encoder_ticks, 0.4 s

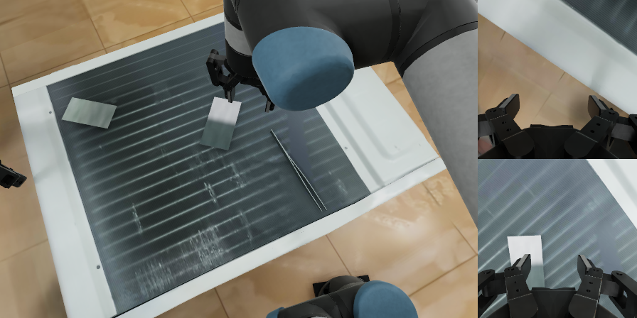R joints -173 -103 99 -87 -90 33, 380 -128 362, 0 0 -100, -43 -90 0, 58. L joints -203 -117 115 -90 -90 17, 334 313 320, 4 -1 -100, -65 -76 -1, 85. Camera 83 -65 834, 37 -5 -93, -15 -99 0
84,878,3175,1061,1023,2419,58,-264,712,3357,1024,1025,2242,85

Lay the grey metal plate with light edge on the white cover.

164,918,3149,1053,1025,2465,58,-264,712,3357,1024,1025,2242,85
